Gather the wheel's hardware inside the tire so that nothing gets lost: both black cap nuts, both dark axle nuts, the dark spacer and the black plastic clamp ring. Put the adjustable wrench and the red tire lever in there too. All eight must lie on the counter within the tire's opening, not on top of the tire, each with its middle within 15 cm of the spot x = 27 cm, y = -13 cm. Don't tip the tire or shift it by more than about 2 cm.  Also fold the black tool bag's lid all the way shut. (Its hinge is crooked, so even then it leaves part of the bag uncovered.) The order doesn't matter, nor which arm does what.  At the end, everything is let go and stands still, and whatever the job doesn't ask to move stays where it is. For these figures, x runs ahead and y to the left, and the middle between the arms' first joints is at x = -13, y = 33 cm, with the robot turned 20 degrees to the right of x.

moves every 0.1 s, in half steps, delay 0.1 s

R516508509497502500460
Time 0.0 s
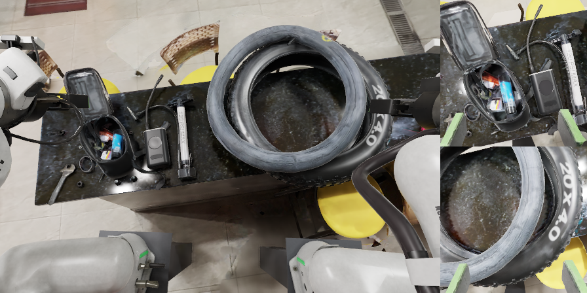C570 R591628319502588548600502493091e568584171 L411631328503589546600498497091e420585178

R533516520496502502460
R565532538493504502460
R594542554490506502464
R625554568484506499475
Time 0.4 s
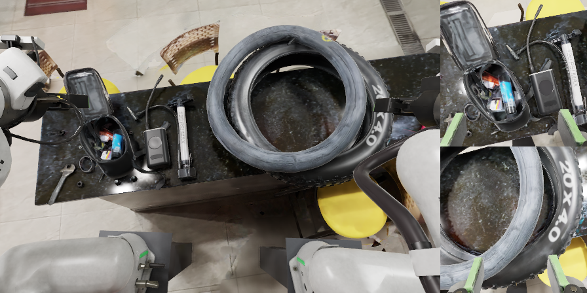C570 R595632321501588547600504491061e569581174 L411631328503589546600498497091e420585178

R644564577482508499486
R657572584479508497500
R661578585477508498500
R662582584476508497500
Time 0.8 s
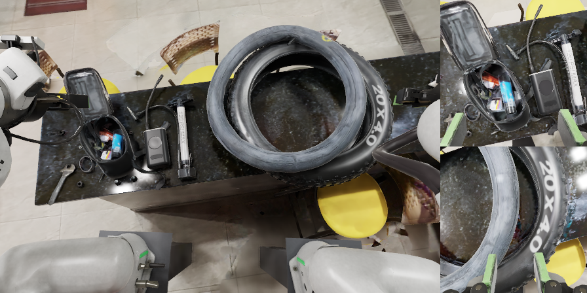C570 R612641330500591541599506486041e573569191 L411631328503589546600498497091e420585178

R661584582477508498500
R656586581477508498500
R651588581477508501500
R651594576477508501500
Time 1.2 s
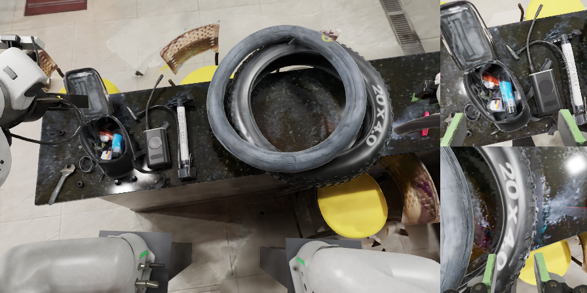C570 R634654338502595531598504480041e580560217 L411631328503589546600498497091e420585178

R650598573477508501500
R651604566477508501500
R648608560476508500500
R644616550475508501500
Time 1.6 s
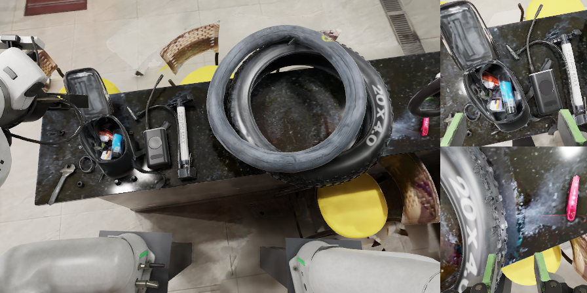C570 R656671347502598520596504473041e585562249 L411631328503589546600498497091e420585178

R642620541475508501500
R632624531476508502500
R624626524478506504500
R601618522482506505500
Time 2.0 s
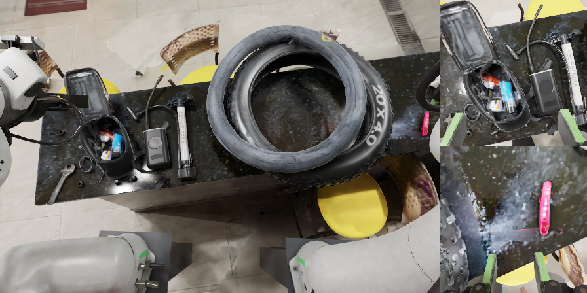C570 R673687349503600509594501467041e590571271 L411631328503589546600498497091e420585178

R584610520485504505500
R562592519490502505500
R546578518495500506500
R528556517497500506500
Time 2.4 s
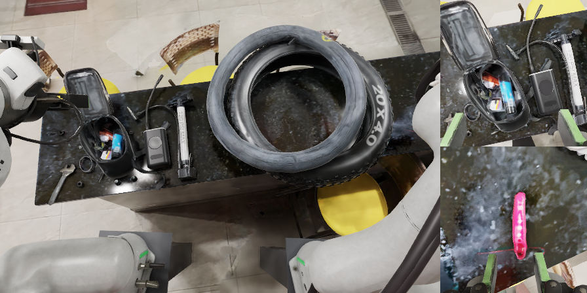C570 R684704349502600500593498464041e598584285 L411631328503589546600498497091e420585178

R518538516
R511518515
R506504514
R505496513
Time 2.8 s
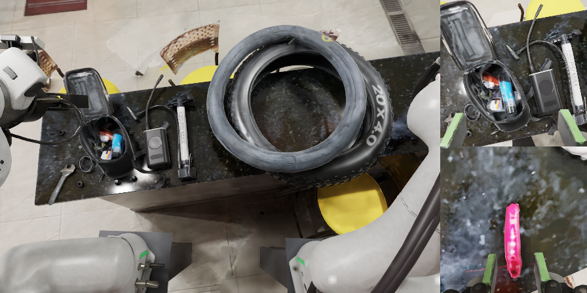C570 R687712350502600498593498464041e601589289 L411631328503589546600498497091e420585178

R503492511
R502494507
R502498504
hold
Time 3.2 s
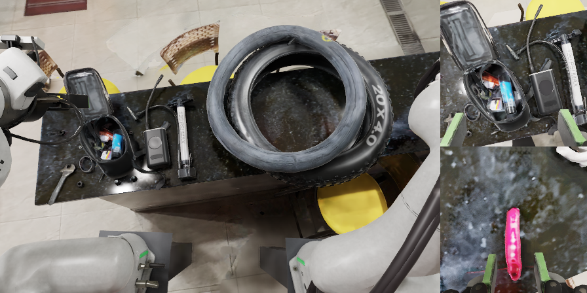C570 R687711351500600500593500464041e601590289 L411631328503589546600498497091e420585178

hold
hold
hold
hold
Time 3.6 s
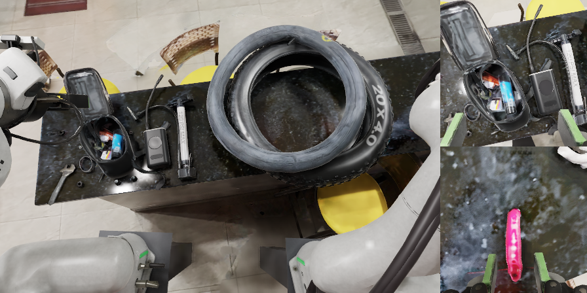C570 R687711351500600500593500464041e602590289 L411631328503589546600498497091e420585178

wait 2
R497506494500496500500
R492516488500494500500
R492530485500494500500
R492540485
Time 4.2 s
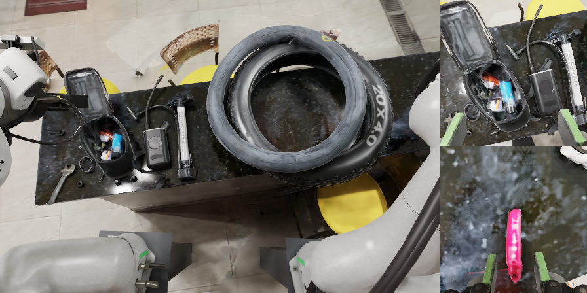C570 R687712351499600500594501466041e602590289 L411631328503589546600498497091e420585178

R495544487
R498534490
R500528494
R501522496
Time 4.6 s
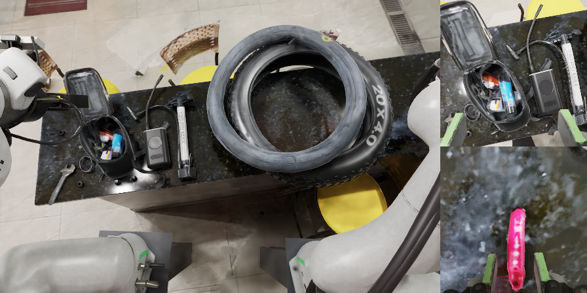C570 R686717350498600499594501467041e603592290 L411631328503589546600498497091e420585178

R500520497
R501520496
R503516497
R503518497
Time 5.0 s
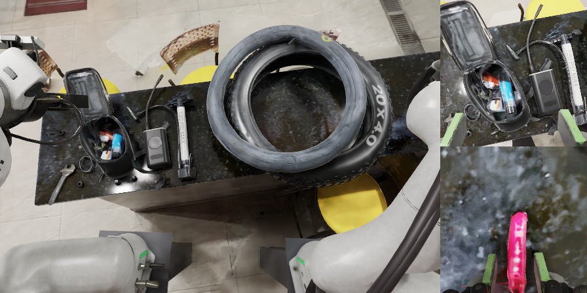C570 R685720349498600499594501467041e603593291 L411631328503589546600498497091e420585178

R503518497
R503514497
R503510497
R503504500
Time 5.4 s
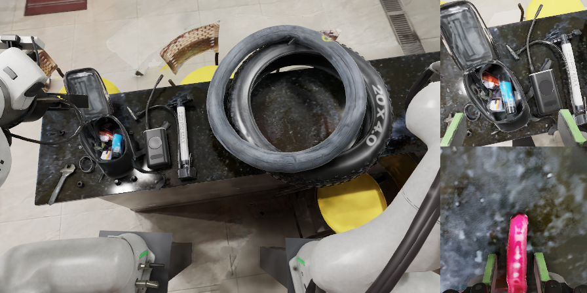C570 R685722349498600499594501467041e604594292 L411631328503589546600498497091e420585178

hold
hold
R498502496
R497502494
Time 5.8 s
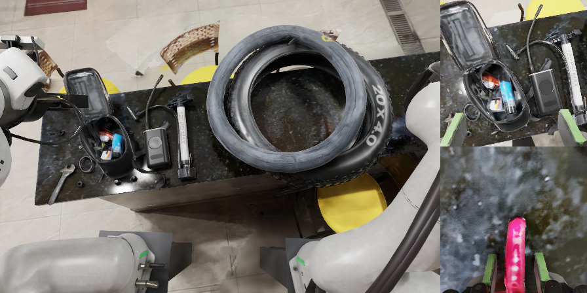C570 R686723350499600500594500467041e604595292 L411631328503589546600498497091e420585178

R497500494
R496500496
R494500495
R494500495500498500460
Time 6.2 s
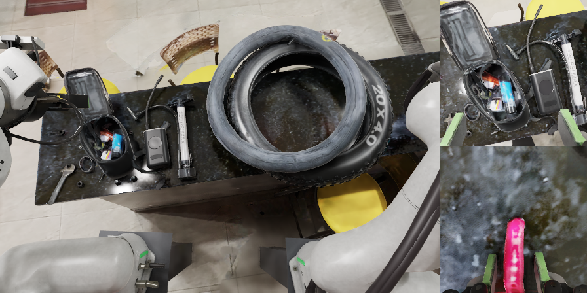C570 R686723350500600500594500467041e604594292 L411631328503589546600498497091e420585178

R494500495500498500460
R494502495499500501462
R491502495499500501473
R491496495499500501482
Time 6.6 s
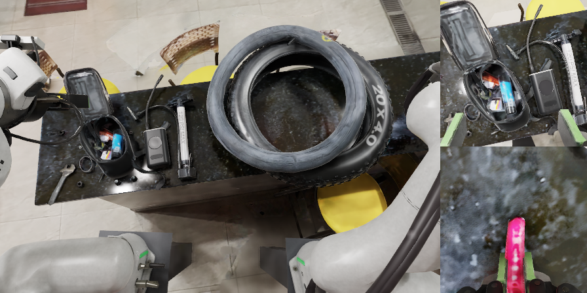C570 R687722350501600500595500467019e604594291 L411631328503589546600498497091e420585178

R491496495499500501482
R491496495499500501482
R491496495
R491496495
R490496496
R493496499
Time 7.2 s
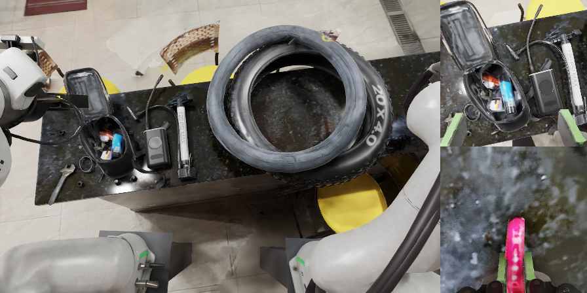C570 R686722349500600500594500467019e604594291 L411631328503589546600498497091e420585178

R492474500
R493452502
R479412505500494500490
R468376506497490500490
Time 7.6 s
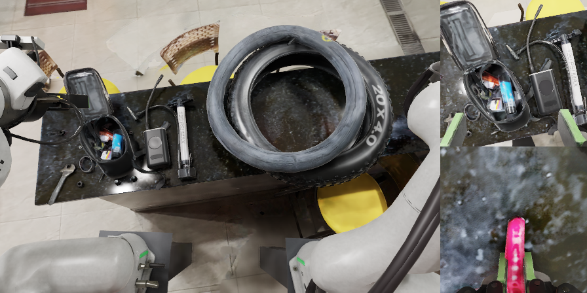C570 R685719350500600501595501468019e602590289 L411631328503589546600498497091e420585178

R441350508497484500490
R418336509497482500490
R393342510497478500490
R377350510496476499490
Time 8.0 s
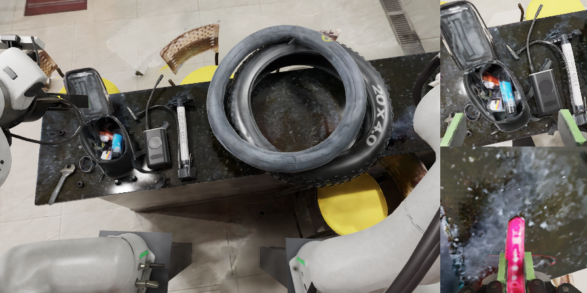C570 R677701353500600502597501477019e596581283 L411631328503589546600498497091e420585178

R366366510496474499490
R360378510496472499490
R356392512497470497490
R353400515497468497490
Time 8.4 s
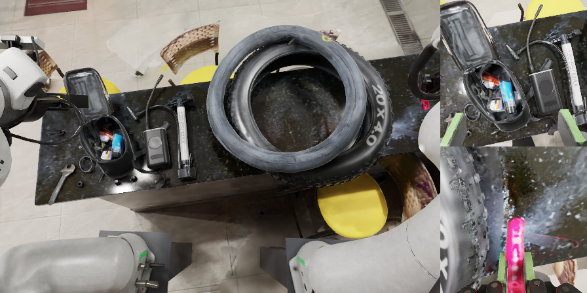C570 R656682358499600501600501495019e587570272 L411631328503589546600498497091e420585178

R348414518497466497490
R344424520497466497490
R341442523498464496490
R342456524498464496490
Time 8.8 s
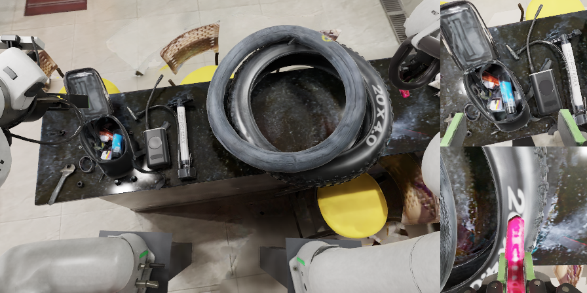C570 R631670363498600501599501516019e581564262 L411631328503589546600498497091e420585178

R344480525498464496490
R347496528498464496490
R354526529498466496490
R363550531500466494490
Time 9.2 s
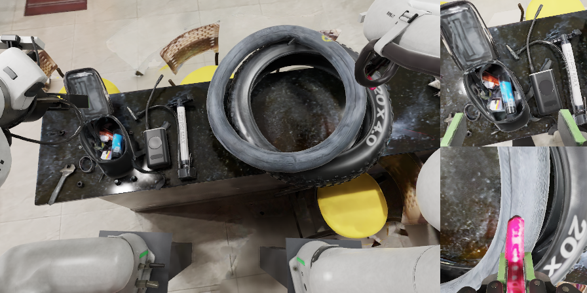C570 R599669367497600500592502539019e576562258 L411631328503589546600498497091e420585178

R381584535500468494490
R400612538500470494490
R425640540500476494490
R442658539501480496490
